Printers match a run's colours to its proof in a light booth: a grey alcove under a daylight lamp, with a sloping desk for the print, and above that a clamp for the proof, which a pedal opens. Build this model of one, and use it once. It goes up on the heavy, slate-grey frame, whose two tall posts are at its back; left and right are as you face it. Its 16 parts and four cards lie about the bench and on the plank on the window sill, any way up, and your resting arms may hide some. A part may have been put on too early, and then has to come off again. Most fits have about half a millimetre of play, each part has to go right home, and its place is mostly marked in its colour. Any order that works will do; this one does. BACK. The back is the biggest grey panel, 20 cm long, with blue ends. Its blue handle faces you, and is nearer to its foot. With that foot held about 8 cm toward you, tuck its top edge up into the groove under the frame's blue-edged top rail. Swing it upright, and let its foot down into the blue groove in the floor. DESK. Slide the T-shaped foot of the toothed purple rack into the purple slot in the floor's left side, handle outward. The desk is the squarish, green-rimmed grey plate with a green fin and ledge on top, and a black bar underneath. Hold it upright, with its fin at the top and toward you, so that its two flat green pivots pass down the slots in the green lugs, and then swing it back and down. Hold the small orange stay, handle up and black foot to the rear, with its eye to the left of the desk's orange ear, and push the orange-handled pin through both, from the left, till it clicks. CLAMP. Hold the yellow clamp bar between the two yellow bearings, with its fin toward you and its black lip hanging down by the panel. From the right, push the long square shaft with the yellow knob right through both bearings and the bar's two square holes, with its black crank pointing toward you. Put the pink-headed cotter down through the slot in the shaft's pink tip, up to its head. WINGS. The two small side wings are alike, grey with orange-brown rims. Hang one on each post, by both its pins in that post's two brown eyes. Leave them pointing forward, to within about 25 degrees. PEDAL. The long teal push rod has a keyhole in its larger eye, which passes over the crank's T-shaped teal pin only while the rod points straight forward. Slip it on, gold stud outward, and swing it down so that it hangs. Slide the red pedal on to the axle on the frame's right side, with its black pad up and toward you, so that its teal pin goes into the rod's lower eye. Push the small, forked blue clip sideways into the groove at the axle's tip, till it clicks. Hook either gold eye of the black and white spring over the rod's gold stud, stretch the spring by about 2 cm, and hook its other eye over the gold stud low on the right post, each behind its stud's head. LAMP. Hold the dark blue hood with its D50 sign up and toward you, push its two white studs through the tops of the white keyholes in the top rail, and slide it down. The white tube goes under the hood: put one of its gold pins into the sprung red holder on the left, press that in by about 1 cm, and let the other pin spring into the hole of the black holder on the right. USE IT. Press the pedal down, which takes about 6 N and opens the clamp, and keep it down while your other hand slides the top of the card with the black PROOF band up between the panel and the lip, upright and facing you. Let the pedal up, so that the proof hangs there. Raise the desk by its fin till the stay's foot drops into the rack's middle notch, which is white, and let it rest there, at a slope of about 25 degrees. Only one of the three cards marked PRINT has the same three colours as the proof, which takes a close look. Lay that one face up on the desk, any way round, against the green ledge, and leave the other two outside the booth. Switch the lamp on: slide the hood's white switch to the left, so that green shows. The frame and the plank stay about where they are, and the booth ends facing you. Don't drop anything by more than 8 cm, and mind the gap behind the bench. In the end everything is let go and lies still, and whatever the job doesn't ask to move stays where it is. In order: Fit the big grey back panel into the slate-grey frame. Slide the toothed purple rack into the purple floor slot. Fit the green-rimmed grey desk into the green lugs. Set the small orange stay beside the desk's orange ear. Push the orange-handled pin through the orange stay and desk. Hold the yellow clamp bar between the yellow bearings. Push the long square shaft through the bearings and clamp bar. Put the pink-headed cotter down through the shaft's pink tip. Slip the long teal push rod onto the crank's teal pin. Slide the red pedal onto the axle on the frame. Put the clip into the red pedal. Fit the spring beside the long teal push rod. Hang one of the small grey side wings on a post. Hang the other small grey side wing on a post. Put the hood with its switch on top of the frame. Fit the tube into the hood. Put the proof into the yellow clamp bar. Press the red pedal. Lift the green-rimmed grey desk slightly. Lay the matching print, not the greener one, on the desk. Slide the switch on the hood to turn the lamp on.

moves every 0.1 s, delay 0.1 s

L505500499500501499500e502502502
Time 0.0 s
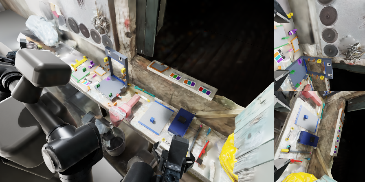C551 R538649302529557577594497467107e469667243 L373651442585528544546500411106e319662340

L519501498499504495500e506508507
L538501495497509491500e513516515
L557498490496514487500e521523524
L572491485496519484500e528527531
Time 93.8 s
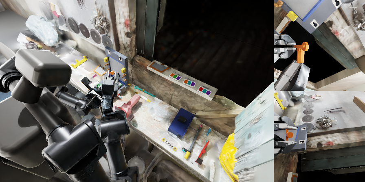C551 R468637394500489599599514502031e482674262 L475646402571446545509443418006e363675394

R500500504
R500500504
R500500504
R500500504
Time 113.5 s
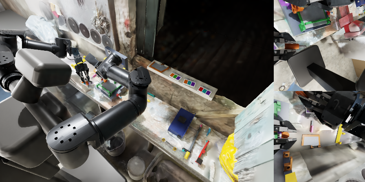C551 R439682440467572561562468571016e502619344 L413690425528577442410501457015e328615423

R505500502
R501498502
R501498501
R501498501
R500498501
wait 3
R501499500499499500490
R501499499
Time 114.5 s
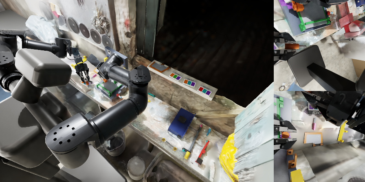C551 R441683441469572561562467571016e503617344 L413690425528577442410501457015e328615423

R502499499
hold
hold
hold
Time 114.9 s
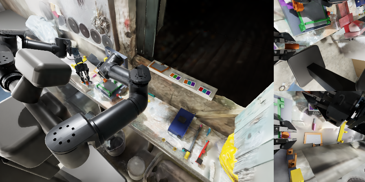C551 R441682441468573561562467571016e503617344 L413690425528577442410501457015e328615423

hold
L510499514500493500490e504500502
L530497546501477500490e513501508
L542494570502466501490e520501511
L533494559501472501490e518501510
L515497526500488500490e509501505
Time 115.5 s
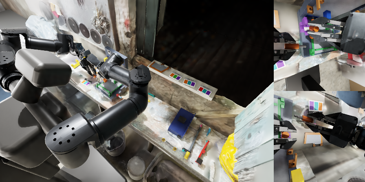C551 R441682440468573561562467571016e503617344 L425688444545577456429501429015e332615426

L504501505
L501502499
L501501498
L500501498
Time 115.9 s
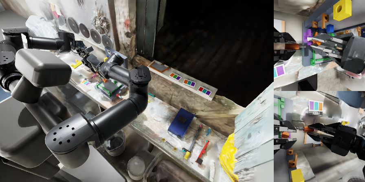C551 R441682440468573561562467571016e503617344 L427688448548577459434501425015e334615427

L500501498
L500501498
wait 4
L506504496e503501501
L515511488e508504504
L517513484e510504504
L509508489e505502502
L502503497
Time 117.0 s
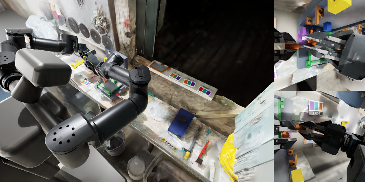C551 R441682440468573561562467571016e503617344 L432691444548577458434501425015e337616428

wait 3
R501501500
R501501500500499501490
hold
hold
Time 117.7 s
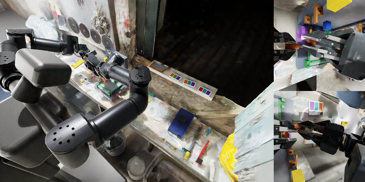C551 R441682440468573561561467572016e503617344 L432692444548577458434501425015e337616428

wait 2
L501500498501500501490
L503501497
L504499496
L504498498
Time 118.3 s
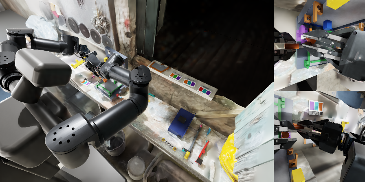C551 R441682440467572561561467572016e504617344 L432692443547578459434500425015e337616428

L503498498
L504498497
L504498497
L504498497
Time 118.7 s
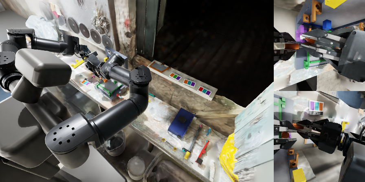C551 R442683440467573561561468572016e504617344 L433693443547578459434500425015e338616428

L505497496
L505497495
L507497494
L508497493
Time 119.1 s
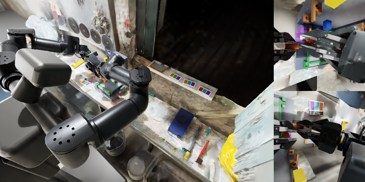C551 R442683440468573561561468572016e504617344 L433693443546579460435500424015e338616428

L508497492
L509496491
L509496490
L510495490
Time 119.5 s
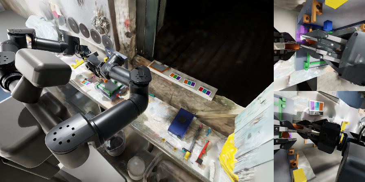C551 R442683440468573561561468572015e504617344 L433693443546579461436500424015e338616429

L511495489
L500500500500500500490
hold
hold
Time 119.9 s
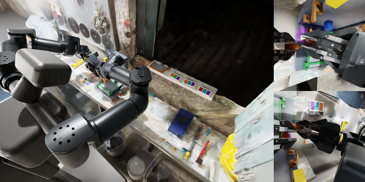C551 R442683440468573561561468572015e504617344 L433694443546580461436499423015e338616429

L502499499
L502499499
L500497499
L499495500499502498490
L499494500499502498490
L499494500499502498490
L499496500
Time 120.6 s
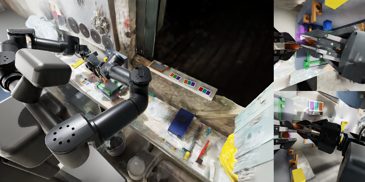C551 R441682441467572561561468572015e504617344 L433692443547579459434500425015e338616428

L500497501
R502502499 L499500501
R502502499 L499500501
R502502499 L499500501
R502501500 L499500501
R502501500 L499500501
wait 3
L500500500501499500490
hold
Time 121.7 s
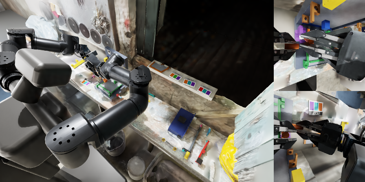C551 R441682440467572561561468572015e504617344 L433692443547578459434500425015e338616428

hold
L502500499
L503500498
L503500498
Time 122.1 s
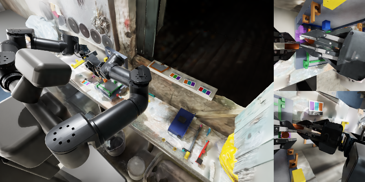C551 R441683440467572561561468572015e504617344 L433692443547578459434501425015e337616428

L503500497
L504500497
L504499497
L504499497
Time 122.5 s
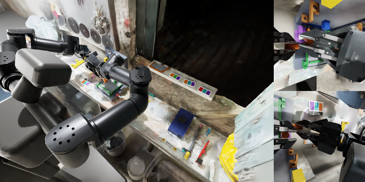C551 R441683440467573561561468572016e504617344 L434692442547578460434501425015e338616428

L504499497
L504499496
L505499496
L505499496
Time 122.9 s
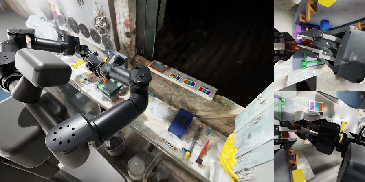C551 R441683440467573561561468572016e504617344 L435692441547578460434501425015e338616429

L504499497
L503499497
L504499497
L504499496
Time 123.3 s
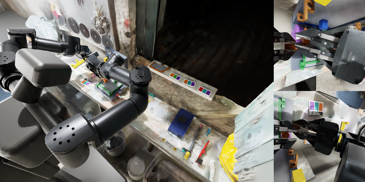C551 R441683440467573561561468572016e504617344 L436692441547578460434501425015e338616429

L504499496
L504499497
L504499497
L504499497
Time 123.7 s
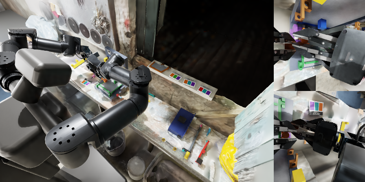C551 R441683440467573561561468572016e504617344 L436692440547578460434501425016e339616429

L504499496
L505499496
L504499496
L503499497
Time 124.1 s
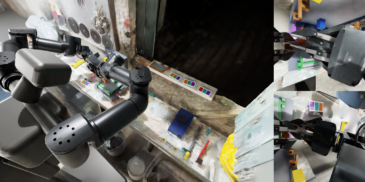C551 R441683440467573561561468572016e504617344 L437692439547578460434501425016e339616429

L502499498
L502499498
L502499498
L502499499
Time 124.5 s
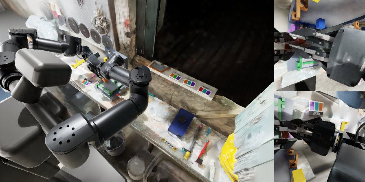C551 R441683440467573561561468572016e504617344 L438692439547578460434501425016e339616429

L501500499
L501500499
hold
L501499499500500500514
L501500499500500500514
L501500499500500500512
L498501502
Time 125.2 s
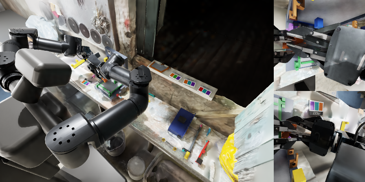C551 R442683440467573561561468572016e504617344 L438692438547578459434501425026e340616429

L499500502
L499500502
hold
L495494505
L491488508
L487479512
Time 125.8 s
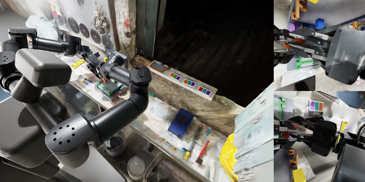C551 R442683440467573561561468572016e504617344 L437690439547578459434501425028e339616429

L485474514
L491482510
L497493504
hold
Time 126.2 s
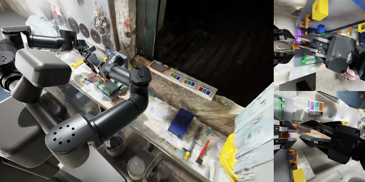C551 R442683440467573561561468572016e504617344 L433683444548578460435501424028e335614427

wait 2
R501501501495500504490
R502502502491500507490
R502501503494501505514
R501500502498501501514
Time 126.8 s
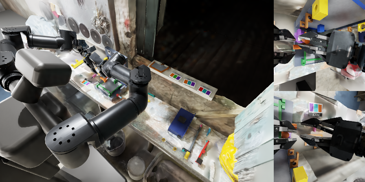C551 R442683441463575555563476574016e503617344 L433683443547578460434501425028e335614427

R500500500500500500512
hold
hold
hold
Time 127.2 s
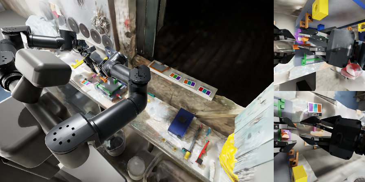C551 R442683441463575555563477574028e503617345 L433683443547578460434501425028e335614427

hold
R503494495
R506488491
R511480486
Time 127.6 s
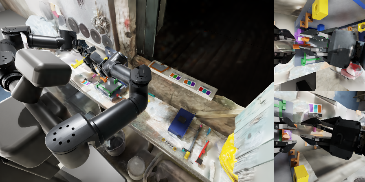C551 R442682440463575555563477574028e504616344 L433683443547578460434501425028e335614427

R514474483
R510481490
R504491498
hold
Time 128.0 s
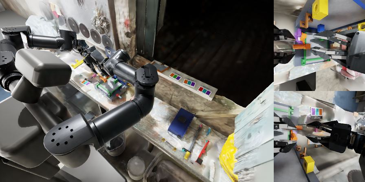C551 R446675435463575555563477574028e509612339 L433683443547578460434501425028e335614427

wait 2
L498502505502500501500e500500500
L491507517505500503500e500501500
L480513533509499506500e500502500
L469518548512498509500e499504499
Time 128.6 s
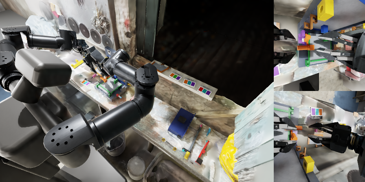C551 R446675435463575555563477574028e509612339 L430685448544582464434503425028e335614427

L458520558514497513500e499505499
L448521565515495516500e499505499
L440519566515495518500e499505499
L433515562515494519500e499505499
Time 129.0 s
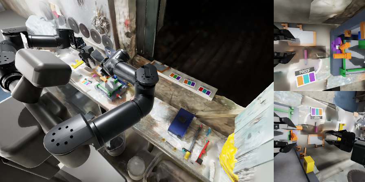C551 R446675435463575555563477574028e509612339 L411692472527595484435506424028e335615427

L432511555513494519500e499505499
L432507547511494519500e499505499
L439503538508494517500e500504499
L453501526506495513500e500503500
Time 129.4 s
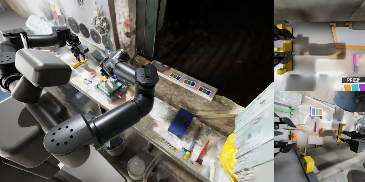C551 R446675435463575555563477574028e509612339 L384696494500600504440503420028e334617427

L472500515504497508500e500502500
L489501505501498503500e500501500
L497501501
L499501500
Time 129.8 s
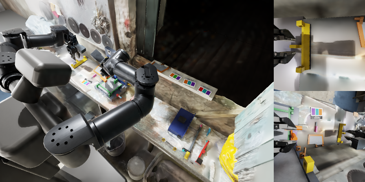C551 R446675435463575555563477574028e509612339 L374696499490599508442501418028e334617426

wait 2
L499505500500500500496
L499508501
L499510500
L500509500
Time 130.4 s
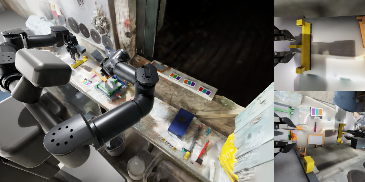C551 R446675435463575555563477574028e509612339 L373697500490599508443501418025e334618426

L499508500
L500507500
L500506500
L500506500
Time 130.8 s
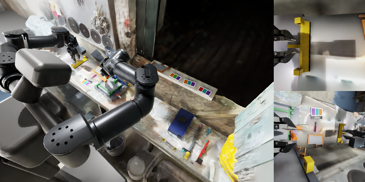C551 R446675435463575555563477574028e509612339 L373700500490599508443501418025e335619427

L500506500
L500506500
L501505500
L500505500
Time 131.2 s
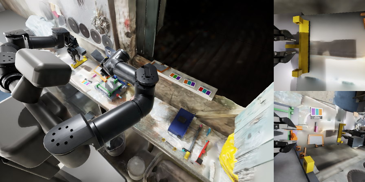C551 R446675435463575555563477574028e509612339 L373701500490599508443501418025e335619427

L500505499
L500505499
L500505500
L500506500
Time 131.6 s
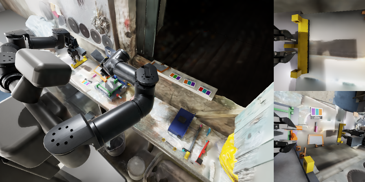C551 R446675435463575555563477574028e509612339 L372703500490599508443501418025e336620427

L500505500
L501504500
L501504500
L501504500500501500475
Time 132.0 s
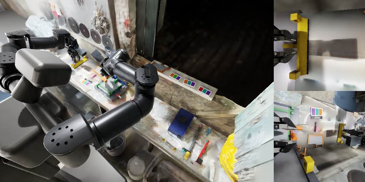C551 R446675435463575555563477574028e509612339 L372704500490599508443501418025e336620427

L500503499500501500475
L500502500500500500485
L500502500500500500491
L500502500500500500491
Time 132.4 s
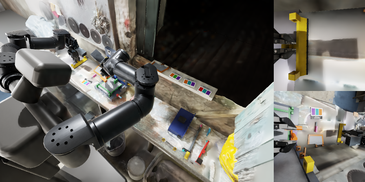C551 R446675435463575555563477574028e509612339 L372705500490599508442501418010e336620427

L500502500500500500491
L500502499
L500502499
L500502499
L500502499
L500502499
L500502499
L500493500
L500483500
L500466502
L501455503
L502469503
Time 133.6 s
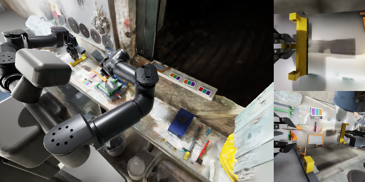C551 R446675435463575555563477574028e509612339 L371697499489599507442499418010e334618427

L503488503
L501498501
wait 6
L500501498e499500499
L501505492500497499491e494499497
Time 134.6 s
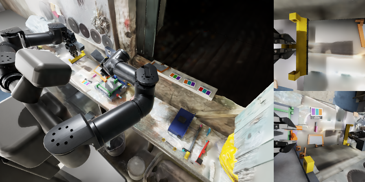C551 R446675435463575555563477574028e509612339 L372691500490599508442501418010e332616426

L501510483500493498491e489499494
L498515472500491498491e483498491
L494518464500489499491e480497488
L490519457499489500491e480496487
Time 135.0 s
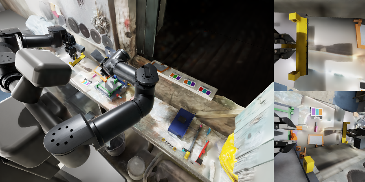C551 R446675435463575555563477574028e509612339 L372695493492599508453504412010e328615423

L488518455498489501491e481496487
L486516456498490502491e484496488
L488513463498493502491e487497490
L492508475498496502491e492498494
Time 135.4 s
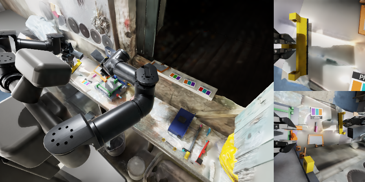C551 R446675435463575555563477574028e509612339 L368701477489599506467502406010e322614419

L496504488e496499497
L499502496
L498502498
L498501498
